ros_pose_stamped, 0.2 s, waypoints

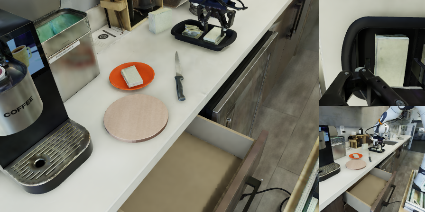R 565 -300 243, 0 -1 -100, 100 5 0, 67. Camera 108 590 790, 47 -56 -68, -79 -61 -5
pose: {position: {x: 0.5649, y: -0.3003, z: 0.2435}, orientation: {x: 0.688, y: 0.726, z: -0.003, w: 0.001}}
gripper: {position: 0.0665}

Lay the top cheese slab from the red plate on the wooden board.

pose: {position: {x: 0.5662, y: -0.2964, z: 0.2701}, orientation: {x: 0.684, y: 0.730, z: -0.004, w: 0.001}}
gripper: {position: 0.0664}
